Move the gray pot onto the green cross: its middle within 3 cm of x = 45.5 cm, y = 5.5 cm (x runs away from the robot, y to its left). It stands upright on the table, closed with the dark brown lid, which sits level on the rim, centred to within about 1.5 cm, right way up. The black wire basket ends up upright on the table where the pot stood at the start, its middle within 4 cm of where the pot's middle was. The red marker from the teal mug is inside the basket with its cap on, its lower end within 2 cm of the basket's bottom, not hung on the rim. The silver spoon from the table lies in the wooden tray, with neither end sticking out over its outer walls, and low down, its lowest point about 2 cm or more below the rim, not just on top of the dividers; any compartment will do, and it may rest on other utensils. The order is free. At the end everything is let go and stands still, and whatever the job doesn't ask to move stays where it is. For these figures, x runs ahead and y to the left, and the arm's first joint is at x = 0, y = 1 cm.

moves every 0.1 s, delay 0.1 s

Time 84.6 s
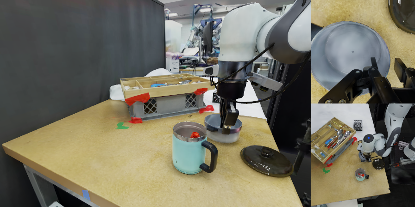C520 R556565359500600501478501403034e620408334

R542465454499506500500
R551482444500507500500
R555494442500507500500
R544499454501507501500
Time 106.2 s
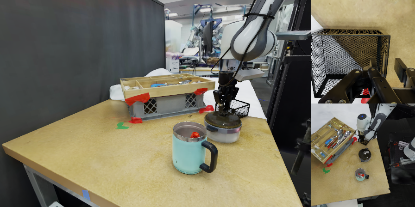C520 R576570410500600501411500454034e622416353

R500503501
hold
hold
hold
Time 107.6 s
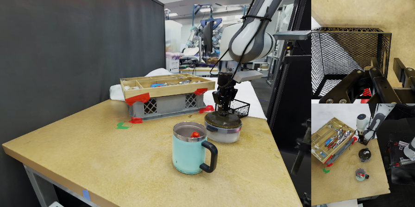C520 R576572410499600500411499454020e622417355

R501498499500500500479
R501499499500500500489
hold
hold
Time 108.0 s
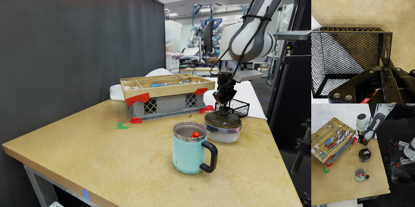C520 R576571410499600500411499454003e622417354

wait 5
R499490498
R497481498
R483478496499504500497
R469479493499508499497
R449485489499513499497
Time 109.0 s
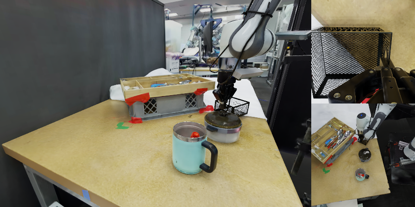C520 R574567410499600500410499455003e622415352

R432492487500517499497
R433503489500517499497
R442513494500515498497
R463525501499511498497
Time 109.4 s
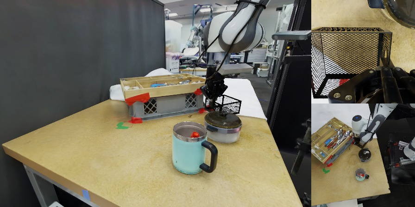C520 R556563403497600500405498468003e618416349

R480532508499508497497
R491527512500505497497
R494520513501504498497
R493512511501503499497
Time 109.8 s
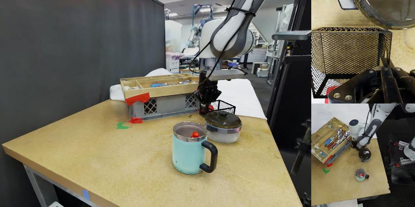C520 R553570403499600498404499472003e613419350

R491507509502503499497
R491505508502503499497
R491505508502503499497
R493506506
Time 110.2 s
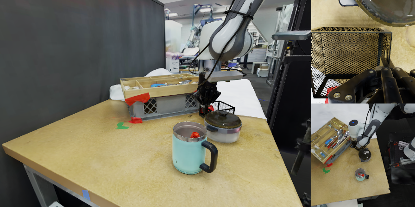C520 R552570404499600499404499473003e612421351

R495506505
R498505503
R500502502
R502500501
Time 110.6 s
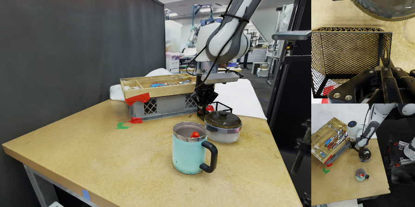C520 R550572405500600500403500475003e610422351

R502499500
R502499500
R502499500
R502499500
R502499499
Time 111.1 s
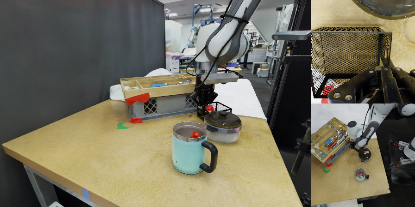C520 R550572405500600500403500475003e610423351

R502499499
R502499499
R502499499
R502499499499500500526
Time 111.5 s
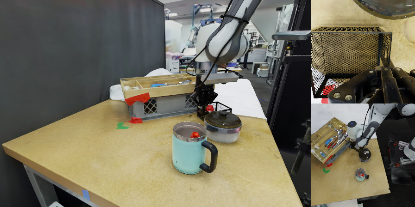C520 R550572405500600501403500474003e610423351

R502499499499500500526
R502499499499500500524
R502499499499500500514
R501499498
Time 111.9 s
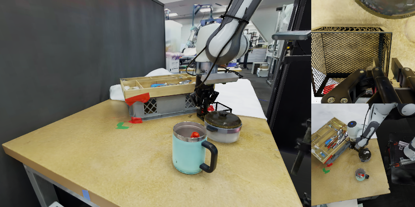C520 R551572405500600500403500475029e610423351

R501499498
R500498498
R500498498
R499498498
R499498498
R499498498
hold
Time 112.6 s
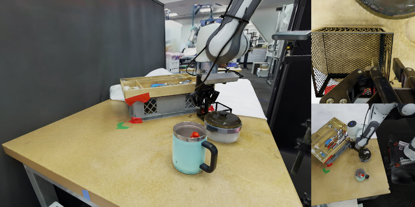C520 R551571405500600500403500475029e611422351

R500489499
R501480499
R499462494
R497448488
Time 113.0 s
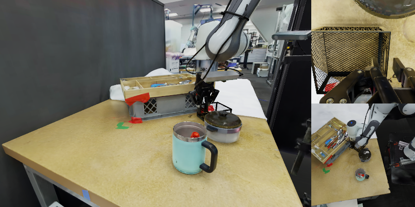C520 R550568405500600500403500475029e612420349

R490447468
R484451450
R477465431
R473477420
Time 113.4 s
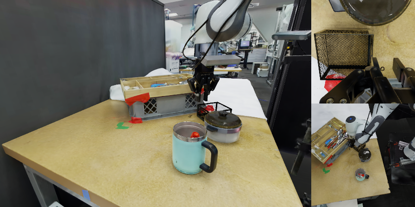C520 R545552395499600499404499473029e617412341

R471485416
R472489417
R473489421
R473488423502502499500
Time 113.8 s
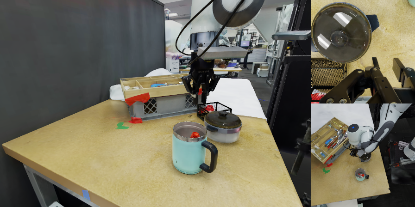C520 R536548369499600498404499473029e618408331

R472487425502503499500
R471487425501503499500
R473488433
R475490441
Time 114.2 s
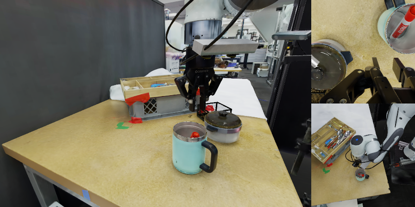C520 R528544345500600498404500473029e618406324

R480493460
R483495474
R488498489
R491500497
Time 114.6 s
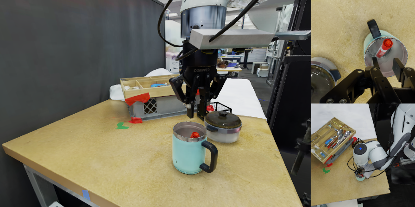C520 R524542334500600498404500474029e618406321

R493501500
R493501500
R494502500
R495503500
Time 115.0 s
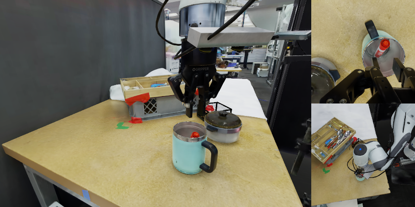C520 R523541334500600499403500475029e617406321

R496504500
R498504501
R499503501
hold
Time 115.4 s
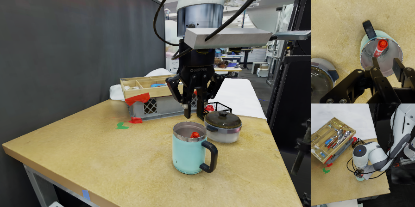C520 R522542334501600499403500475029e617407321

hold
hold
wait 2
R500510499501506500500
R500522498501512500500
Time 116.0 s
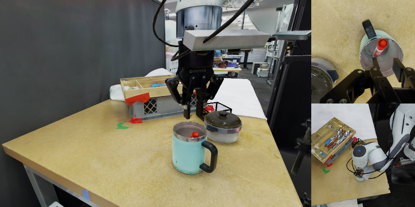C520 R522542334501600499403501476029e615407321

R500537497501511501500
R499549497500508501500
R499548499500504502500
R499543500
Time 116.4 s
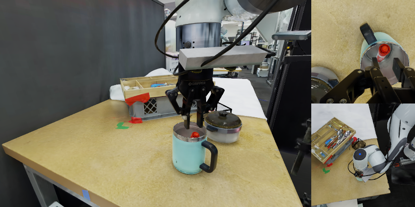C520 R523553333502600500401502485029e611410322

R498527501
R497514500
R496504500
R496500500
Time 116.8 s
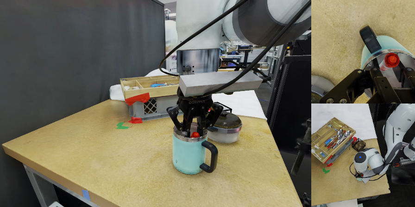C520 R523560333502600500401502486029e606414323

R497499500
R497499500
hold
hold
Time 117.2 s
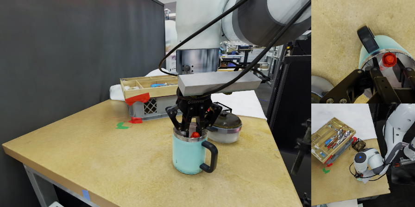C520 R522560333500600500401500486029e606414323

hold
R502501500
R503501500
R503501500
R503501499
R502500499
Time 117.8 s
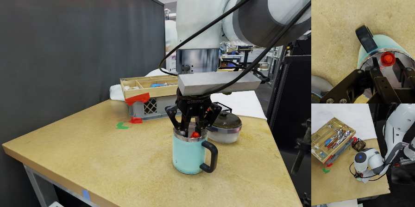C520 R522560333500600500401500486029e606414323

hold
hold
hold
hold
R500499500500500500471
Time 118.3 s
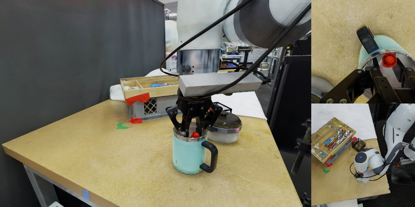C520 R522560333500600500401500486029e606414323

R500499500500500500471
R500499500500500500475
R500499500500500500483
R501499500500500500483
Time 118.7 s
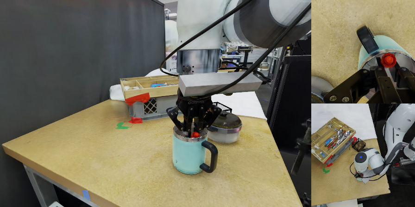C520 R522560333500600500401500486017e607413323

R501499500500500499483
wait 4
R501489500
R501478500
R500456500
R500436500
R501418499
R502408499
